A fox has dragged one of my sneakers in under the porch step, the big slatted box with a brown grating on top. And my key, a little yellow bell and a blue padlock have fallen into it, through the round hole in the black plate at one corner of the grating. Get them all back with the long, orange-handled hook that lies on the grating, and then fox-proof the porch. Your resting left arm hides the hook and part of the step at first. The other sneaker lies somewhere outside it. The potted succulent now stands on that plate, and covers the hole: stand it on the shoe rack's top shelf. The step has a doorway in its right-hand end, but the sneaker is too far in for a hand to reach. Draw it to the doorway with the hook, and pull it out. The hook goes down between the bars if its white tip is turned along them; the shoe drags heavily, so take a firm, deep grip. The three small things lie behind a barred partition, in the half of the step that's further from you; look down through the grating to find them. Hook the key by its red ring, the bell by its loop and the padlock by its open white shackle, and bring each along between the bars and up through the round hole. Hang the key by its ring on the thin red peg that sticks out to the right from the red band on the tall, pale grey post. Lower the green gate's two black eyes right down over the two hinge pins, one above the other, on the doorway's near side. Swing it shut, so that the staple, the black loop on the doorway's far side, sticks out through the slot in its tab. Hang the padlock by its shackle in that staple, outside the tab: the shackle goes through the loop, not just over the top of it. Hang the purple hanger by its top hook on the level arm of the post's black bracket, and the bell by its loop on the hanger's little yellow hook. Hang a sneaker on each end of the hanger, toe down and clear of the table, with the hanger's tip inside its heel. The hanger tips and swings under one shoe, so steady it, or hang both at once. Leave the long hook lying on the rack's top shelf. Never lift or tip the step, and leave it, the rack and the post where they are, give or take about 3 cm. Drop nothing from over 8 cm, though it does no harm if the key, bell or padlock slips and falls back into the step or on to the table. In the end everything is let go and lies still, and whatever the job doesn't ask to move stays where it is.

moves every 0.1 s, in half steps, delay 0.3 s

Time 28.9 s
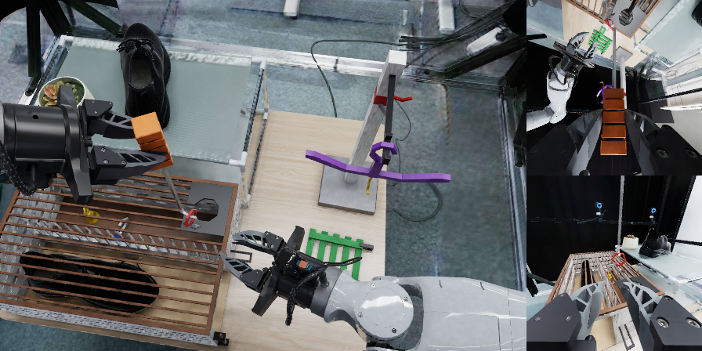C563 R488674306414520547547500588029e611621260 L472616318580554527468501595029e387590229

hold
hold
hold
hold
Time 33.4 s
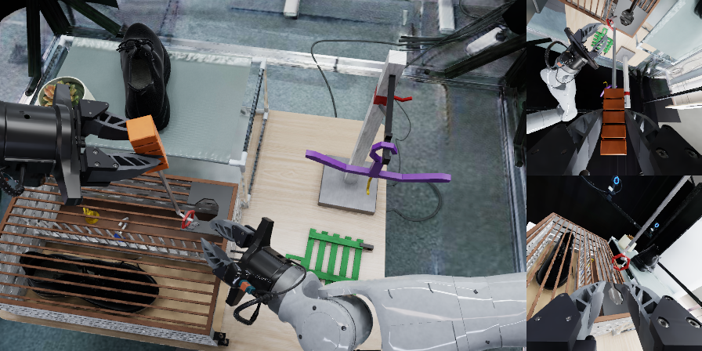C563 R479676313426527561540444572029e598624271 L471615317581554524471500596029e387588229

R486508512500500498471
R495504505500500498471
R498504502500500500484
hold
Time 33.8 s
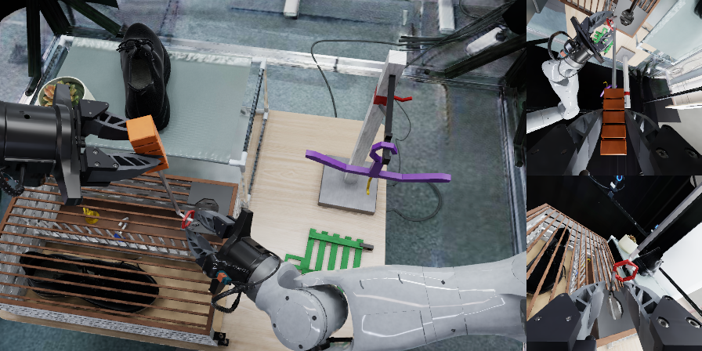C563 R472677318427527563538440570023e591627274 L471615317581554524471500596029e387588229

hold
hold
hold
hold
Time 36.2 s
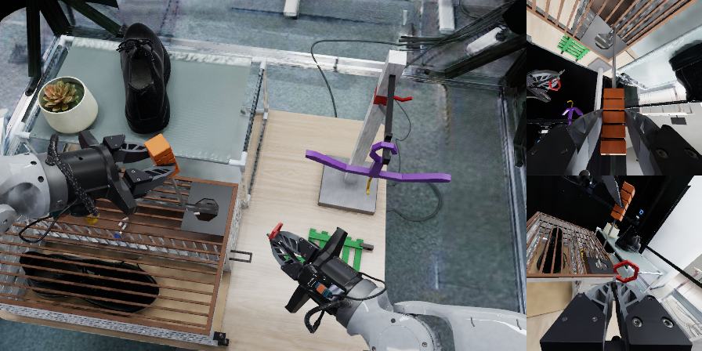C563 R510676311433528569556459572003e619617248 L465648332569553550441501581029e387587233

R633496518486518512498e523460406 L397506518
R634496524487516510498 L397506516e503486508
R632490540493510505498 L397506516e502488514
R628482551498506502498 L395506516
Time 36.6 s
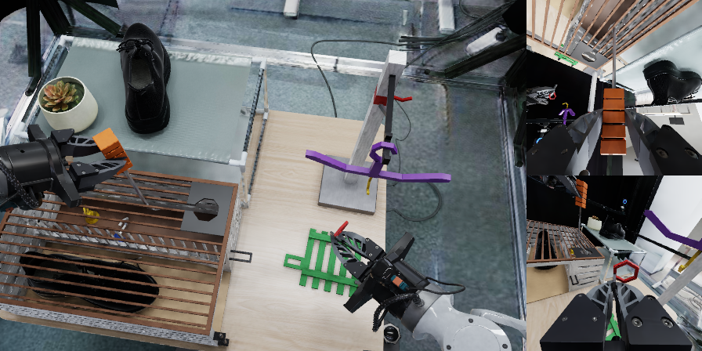C563 R536676311438530573568475569003e627608229 L445649335569553550441501581029e387585230

R615472574506496497498 L397506518
R599464590513488492498 L399504519
R572454611524478483498 L399504517
R547448619531470478498 L399502519
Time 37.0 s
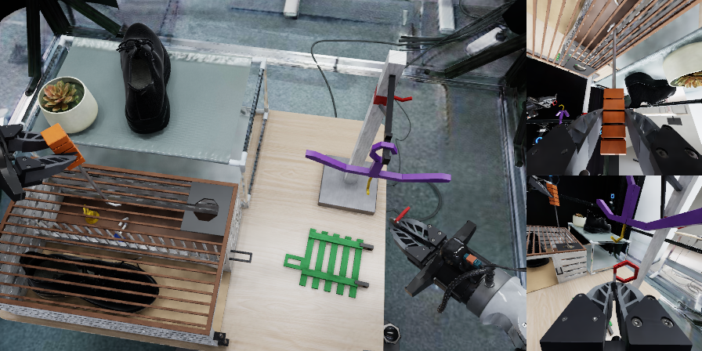C563 R560675318439532573572483567003e629602220 L425650338568554550441501580029e387584233

R527444627533466476498 L409514518502492502490
R521444630534464474498e472534605 L419524517502484502490
R510450624531468476498e461538610 L453540508498478500490
R502460617529474482498 L481548504498472500490
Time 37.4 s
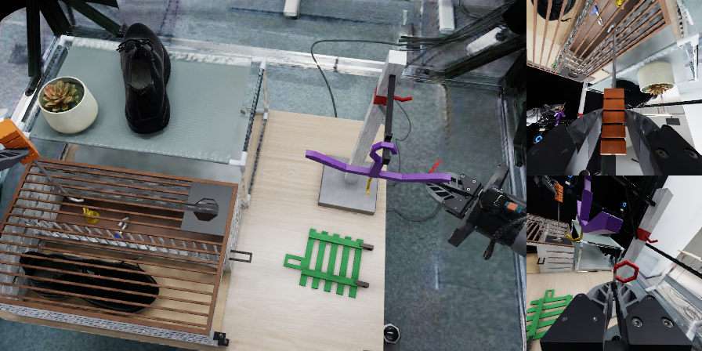C563 R572669334431529567559468574003e628604227 L408650340568554549441502580029e387588237

R484484577516484488498 L499552496496472501490
R473494549506496497498 L503550494496474501490
R481500520 L505550495496478499490e502480498
R493500507 L505550495496480499490e501486504
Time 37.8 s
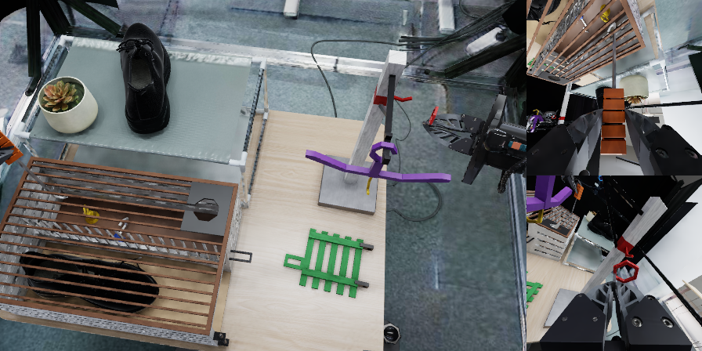C563 R573660359421529554531443576003e621610250 L397657344558553562427500568029e387589238

L503548494496490501490
L503540496
L500536500
L498532500496500501490
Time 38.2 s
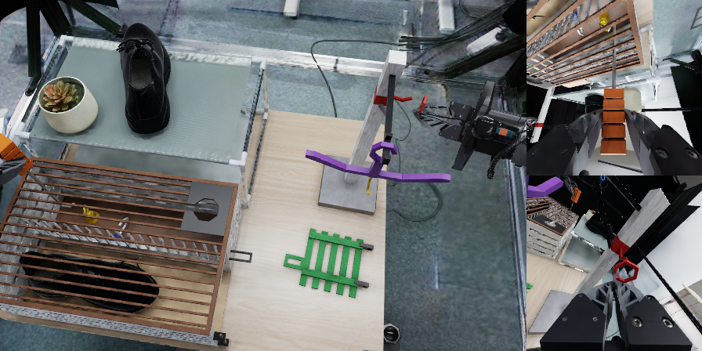C563 R571660363420529553530441575002e618611255 L398666343547555569417501556029e387586237

L498520500
L498508500
hold
hold
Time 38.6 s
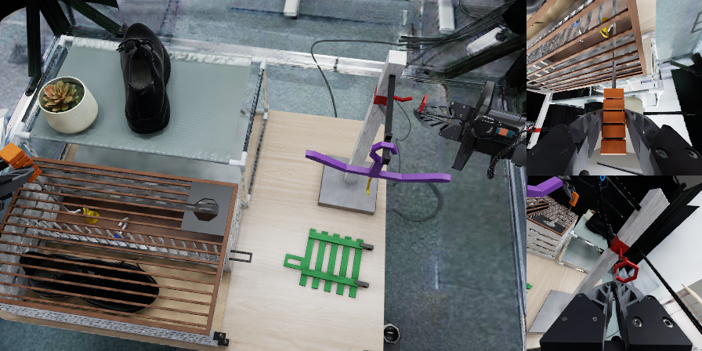C563 R571660363420528554530441575003e618611255 L398672343547556568417502555029e387588238

hold
R489496505 L506504497502500500490
R481494510 L513504496504500499490
R470492510 L519504490504500499490
R466488514 L517502490506500499490
R466494512 L519498490506500499490
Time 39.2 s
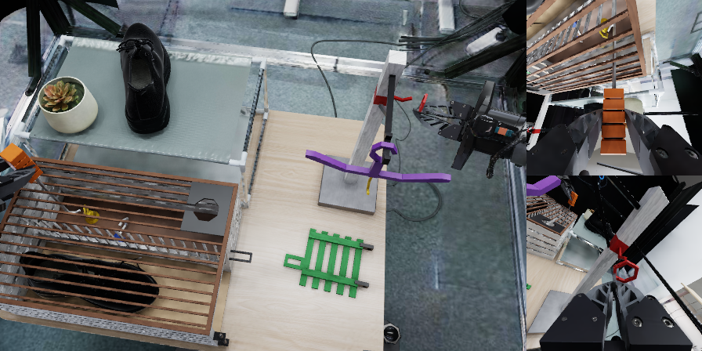C563 R570660364421529554530442575003e618611255 L399673343547555569417501555029e387588239

R468498510 L517498490504500499490
R475506507 L517494490504500499490
R477512503 L515494492504498499490
R486520500 L509486493504500501490
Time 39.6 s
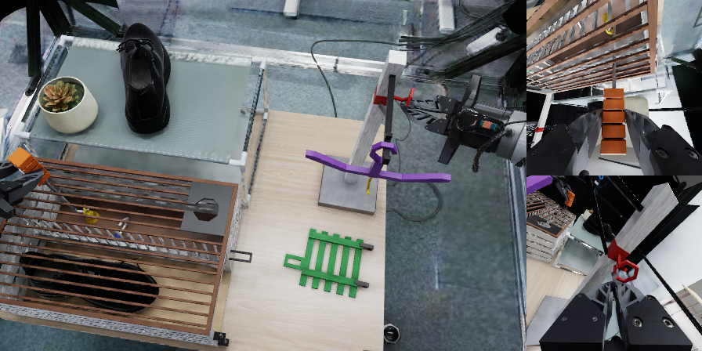C563 R565659366421528554530442575003e617611257 L402673342547552571417500556029e387587238

R494524497 L503478494502504500490
R498516500 L499470496502506500490
R500508500 L498462498504504501490
R500508500 L496458497504504501490
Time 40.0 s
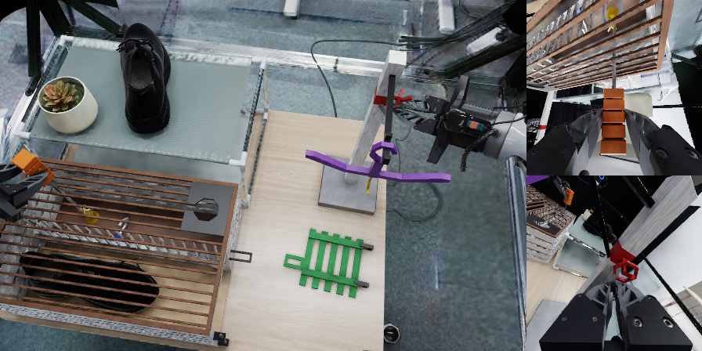C563 R561661367421528554530441575003e615612258 L405671340548550572417499556029e387585236

R500508500 L499458496504506499490
R500508500 L499458496506508499490
R500508500 L497458496506508501490
R500508498 L498456500502516502490
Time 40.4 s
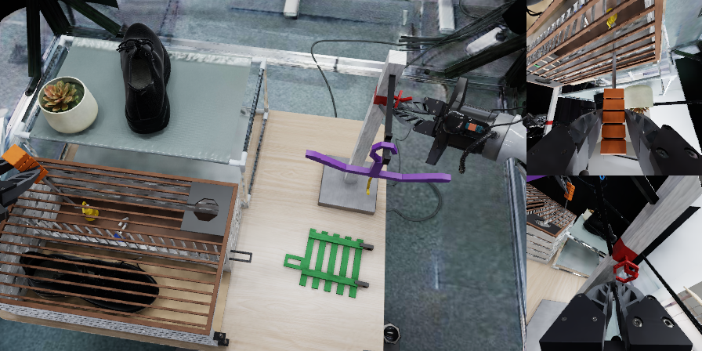C563 R561662367420527554530441575003e615613259 L404665339551549571419498559029e388582234

R500508498 L499454504497524504490
R500508498 L501454520491526505490
R500508500 L504456533485524504490e495526538
R500506498 L503458525492520501490e498522532
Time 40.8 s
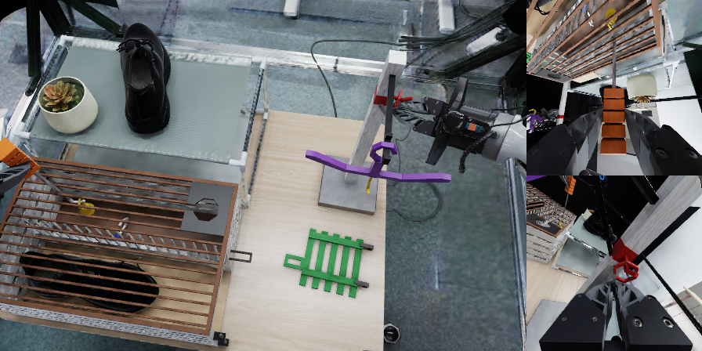C563 R561662367420527554530441575003e615613259 L405657338558548566426497567029e388581233

R500506498 L499466510500516500490
R500508498 L498484502502508500490
R500508498 L497492504
R500506498
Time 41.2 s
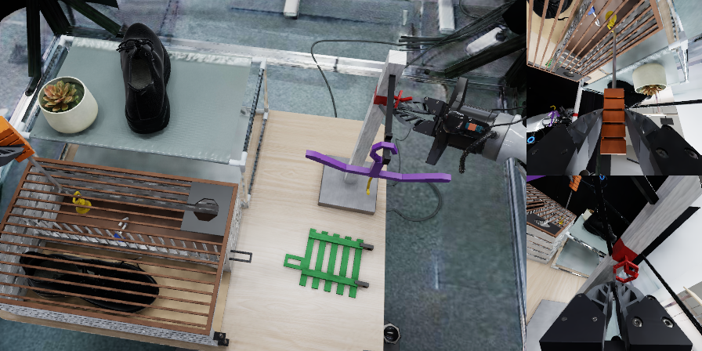C563 R561662367420527554530441575003e615613259 L406649341567554552438502578029e387585238

R500506498
R500506498
R500506498
R500506498
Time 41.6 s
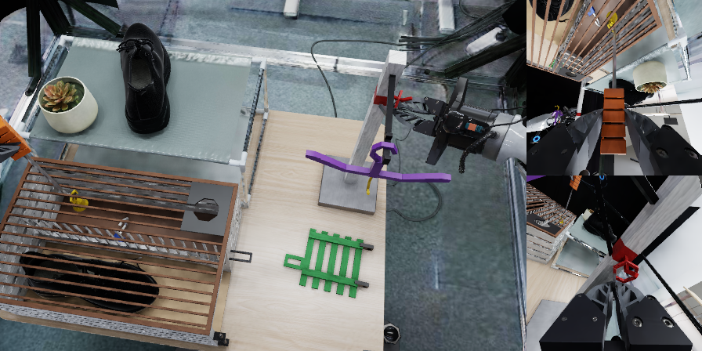C563 R561662367420527554530441575003e615613259 L405648341567554551439501580029e387585239

R500506498
R500506498
R500506498
R500506498
R500506498
R500506498
R500510498500500498514 L510500497
R500512498500500498508 L521502497
R501510496498500500514 L539502493
R500498500500500500508 L554502491
R513492492502500500506 L570502487
R525486481 L581502485
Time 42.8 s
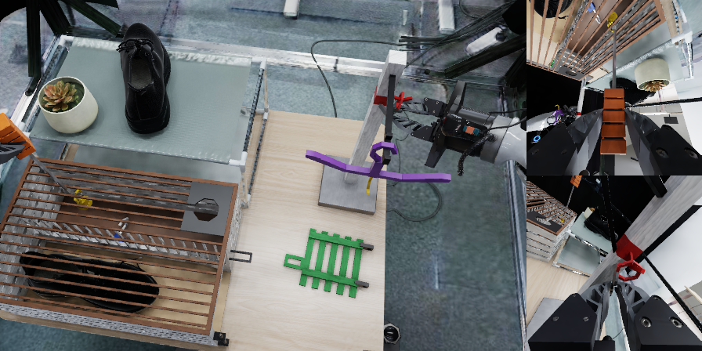C563 R561664367421528554530441575013e615613258 L408648341567553551439501580029e388584238

R544486455500502500500 L585502481
R553486432 L585502481
R543504403498504500500 L585502483
R524524382496506499500 L585502483e506478501
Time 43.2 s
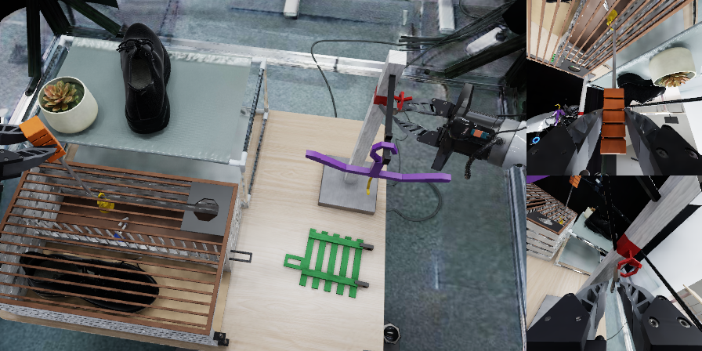C563 R565663364421529554530441575019e617612255 L422648339567553551439500579029e388580235

R511536370494506501500 L585500483e506480503
R511534370494508501500e525480390 L585504481
R499534371494508503500e518476397 L585504483
R489532371493508505500 L585502483
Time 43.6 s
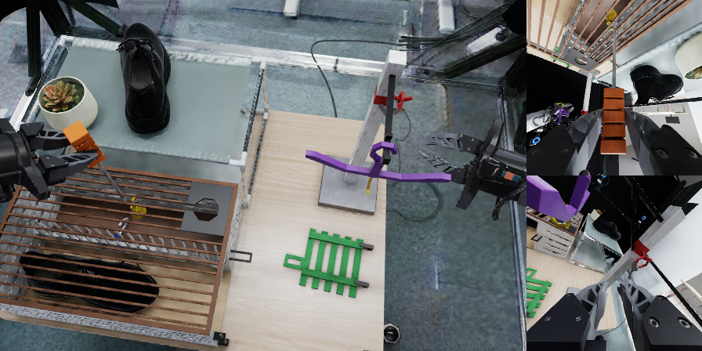C563 R572665345424530557533442574019e625608238 L439648337567553552439500579029e389577233

R455530383489508509506 L587500483
R428526393484510514506 L587500483
R396516415485508518507 L585500483
R384512434483508518500 L585500483e497518524
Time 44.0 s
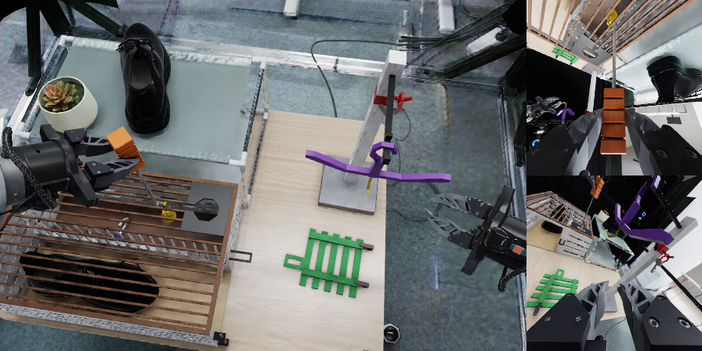C563 R572672321427531561539445574021e629603219 L455648334567554551439500579029e389577234

R371504454485508520500 L566498487e497514522
R363500468485506522500 L548498488
R362498479485504524505 L523486493
R361494485487504522505 L509472495
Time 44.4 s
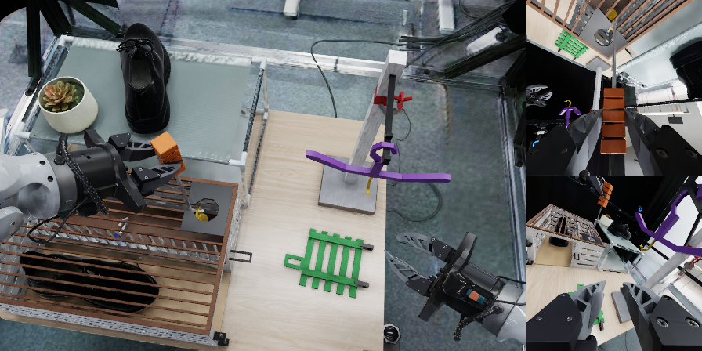C563 R553676306429530564550458575028e629602215 L471648332567553551439501579029e388580237

R362492490487506522506 L500456500
R360490489487504522500e465596550 L500448500
R360492491487504522506e453604546 L500444500
R364490494485508524500 L498444500
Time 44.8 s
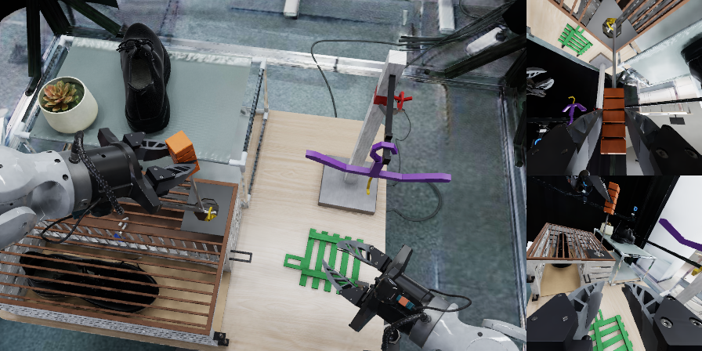C563 R528676303430527566560473575033e627613225 L475644331568553551439502580029e388580237

R372492493487506522505 L500442500
R381492498489504519500 L500442500
R413496498492504513500 L498442498500506502490e508476487
R441494500494502511500e457546506 L497442496500508502490e508476489
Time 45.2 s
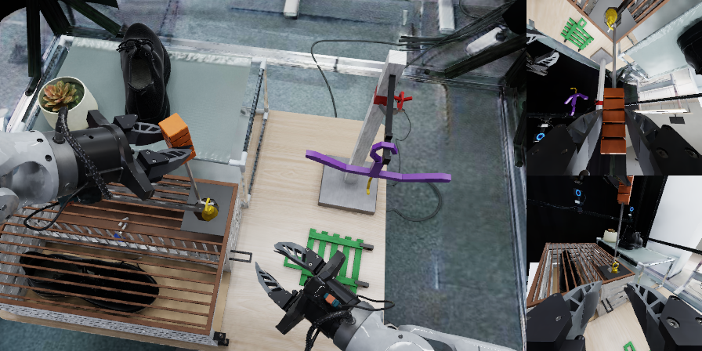C563 R501676302429524567566490574040e617632235 L475633331568554550439502580029e389576234

R474498501497502506500e478524495 L490460483502526502490
R492498503 L488474466502544502490
R499498504 L480482467500550500490
L482484465500550500490
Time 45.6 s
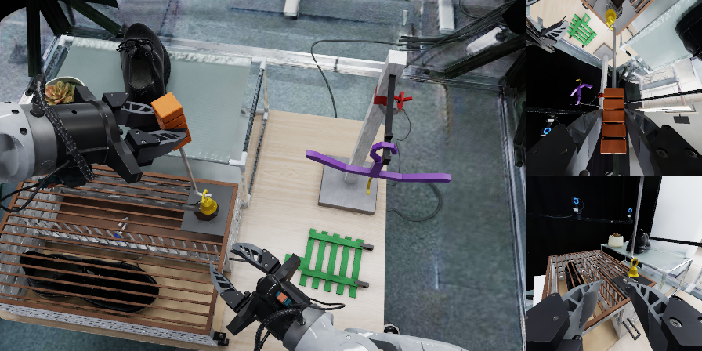C563 R485675302429521567568499573042e607643241 L476621329571554545446502584029e390573232

R502498502 L484488472500544500490
R502498502 L489488474500538500490
L494492485500526498490e496526530
L495494491500516498490e499514520
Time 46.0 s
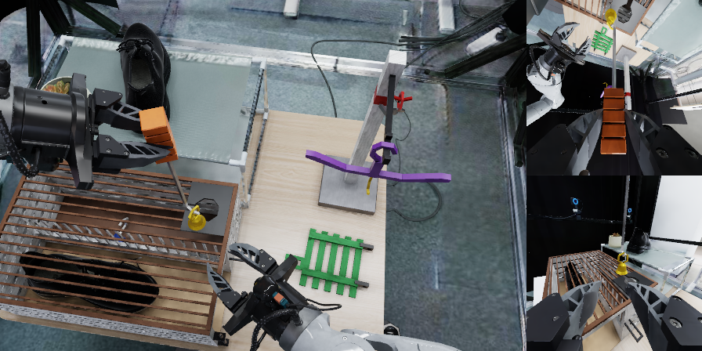C563 R485675302429521567569499573042e606644240 L473617320582554517479501598029e389577236

L497500496500508502490
hold
hold
L498504500
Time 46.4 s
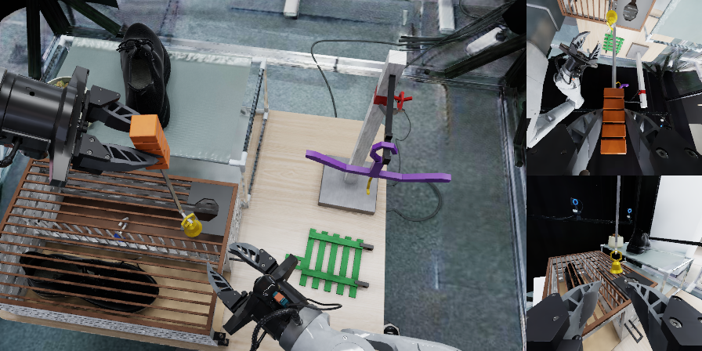C563 R485675302429521567569500573042e606644240 L472615317584554502497501600029e388582242

L498504500
L498504500
hold
hold
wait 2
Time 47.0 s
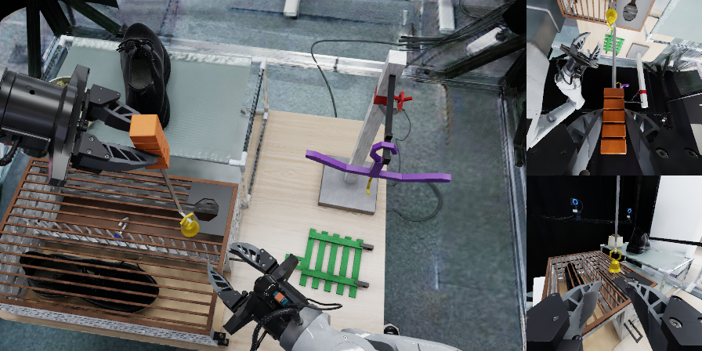C563 R485675302429521568569500572042e606644240 L472615317584554502497501600029e388583242

R488498511502498502500
R479498519505498507500
R460500539511500512500
R447508551512502514500
R447508549509500509500
R454506540
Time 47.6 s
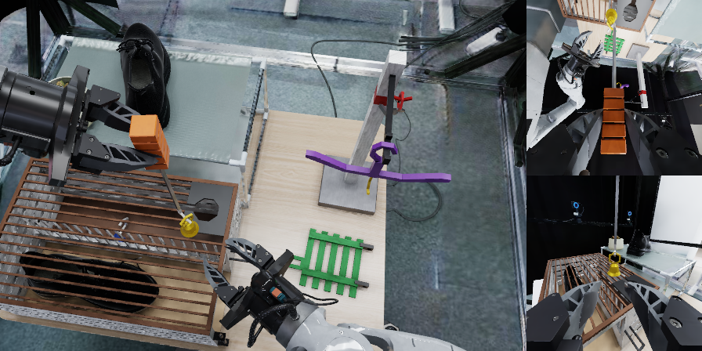C563 R483675304428518567568500573042e605645241 L472616317584554502497501600029e388583242

R465502532
R472500525e469516508
R484500514500500500460e482512500
R494500503500502502460
